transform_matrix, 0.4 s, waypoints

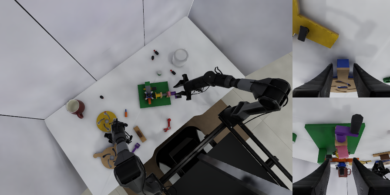R 302 -137 117, 34 55 -76, -84 54 0, 36. L 293 324 19, -20 38 -90, -82 -57 -6, 33. Camera 240 140 1022, 15 -12 -98, -63 -78 0
right matrix: -0.411 -0.845 0.343 0.302 -0.645 0.535 0.546 -0.137 -0.645 0.004 -0.764 0.117; gripper: 0.036
left matrix: 0.536 -0.821 -0.196 0.293 -0.730 -0.567 0.381 0.324 -0.424 -0.061 -0.904 0.019; gripper: 0.033

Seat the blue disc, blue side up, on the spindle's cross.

right matrix: -0.411 -0.845 0.343 0.302 -0.644 0.535 0.546 -0.136 -0.645 0.004 -0.764 0.118
left matrix: 0.535 -0.822 -0.196 0.293 -0.730 -0.567 0.381 0.324 -0.425 -0.061 -0.903 0.019; gripper: 0.007
